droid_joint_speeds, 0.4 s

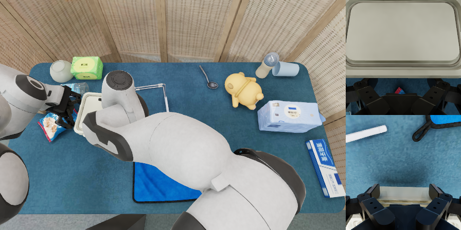R joints 31 42 16 -97 8 149 77, 495 289 78, -2 33 -94, -100 -5 0, 85. L joints 7 23 20 -123 -39 126 98, 493 414 78, 1 -42 -91, -100 -2 0, 85. Camera 239 8 849, 36 4 -93, 11 -99 0

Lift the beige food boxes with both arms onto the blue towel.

[-0.30, -0.39, 0.16, -0.72, 0.18, 0.26, -0.31, 0.00, -0.20, -0.35, -0.10, -0.55, -0.10, 0.34, -0.13, 0.00]
